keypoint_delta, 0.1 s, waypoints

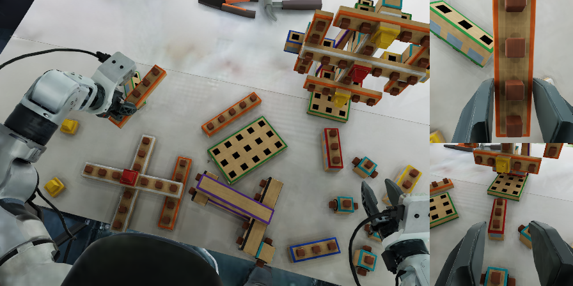R 287 544 142, -7 32 95, 100 1 7, 39. L -188 596 332, 30 89 34, 77 -2 -63, 31. Camera 687, 0 92 38, 100 0 0

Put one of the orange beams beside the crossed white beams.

R501500500504500500495499500 L480506502484503503538501469
